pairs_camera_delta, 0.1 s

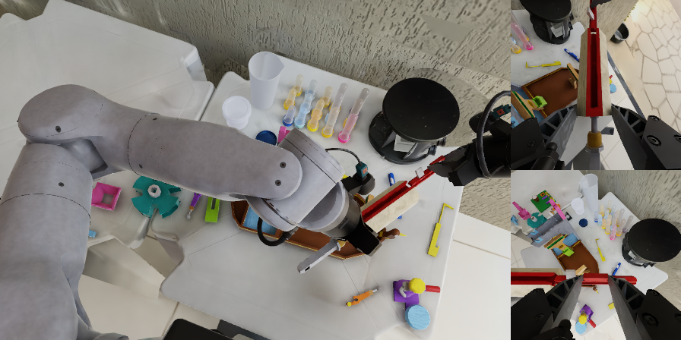R 328 -13 627, -32 6 94, 83 -47 31, 34. L 165 104 593, 50 35 80, 56 57 -60, 46. Camera 897, 0 -39 -92

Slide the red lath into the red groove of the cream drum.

R: position x=-6 y=+4 z=-3 grip=-34 | L: position x=+0 y=+0 z=+0 rotation rx=+0.0 ry=+0.1 rz=+0.0 grip=-46
